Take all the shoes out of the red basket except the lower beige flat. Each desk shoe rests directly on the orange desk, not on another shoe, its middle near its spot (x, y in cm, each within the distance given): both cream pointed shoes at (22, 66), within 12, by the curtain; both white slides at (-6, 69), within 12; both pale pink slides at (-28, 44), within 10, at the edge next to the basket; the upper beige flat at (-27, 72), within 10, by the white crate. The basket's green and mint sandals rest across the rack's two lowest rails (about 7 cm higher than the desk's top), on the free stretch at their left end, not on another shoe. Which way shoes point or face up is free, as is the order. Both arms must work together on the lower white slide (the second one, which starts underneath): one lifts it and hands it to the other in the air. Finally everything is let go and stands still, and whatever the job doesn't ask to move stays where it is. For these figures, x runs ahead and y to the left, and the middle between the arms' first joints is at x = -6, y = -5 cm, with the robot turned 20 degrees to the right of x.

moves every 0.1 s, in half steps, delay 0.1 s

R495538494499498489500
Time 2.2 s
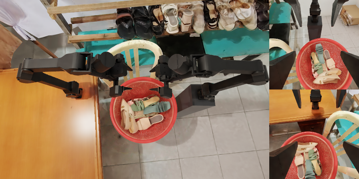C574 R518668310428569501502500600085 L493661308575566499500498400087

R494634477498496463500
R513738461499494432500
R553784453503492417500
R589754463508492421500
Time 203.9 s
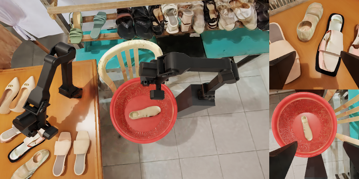C574 R521680310481598502501498600086 L372701249468575442411498546086

L520474510506490495500
L512484508505494496500
L503492503
hold
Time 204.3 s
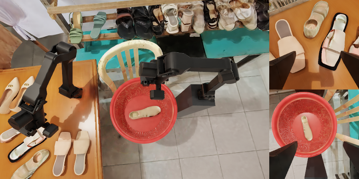C574 R521680310481598502501498600086 L375697250473578443409499542086

hold
hold
hold
hold
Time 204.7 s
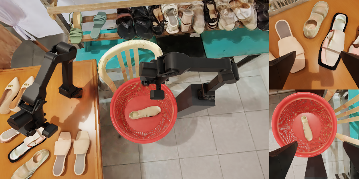C574 R521680310481598502501498600086 L375697250473578443409499542086

hold
hold
hold
hold
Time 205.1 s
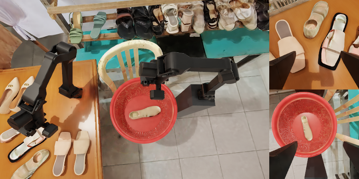C574 R521680310481598502501498600086 L375697250473578443409499542086

hold
hold
hold
hold
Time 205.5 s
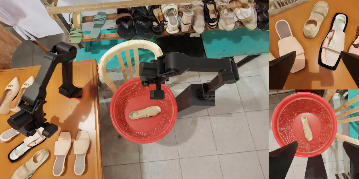C574 R521680310481598502501498600086 L375697250473578443409499542086

done
